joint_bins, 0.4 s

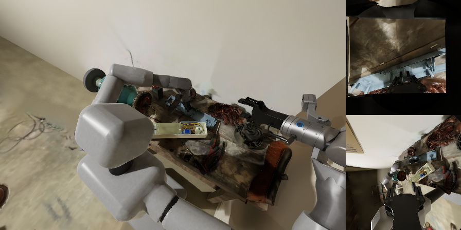R joints -50 102 86 -89 -135 51 -76, 393 -228 398, 33 82 -47, -2 -49 -87, 58. L joints -110 17 122 -73 17 -49 -45, 530 65 19, 20 -6 -98, 31 95 0, 15. Camera -1 -209 791, 46 35 -82, 60 -80 0

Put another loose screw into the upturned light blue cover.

128 128 128 128 128 128 128 205 110 127 126 132 105 113 116 90
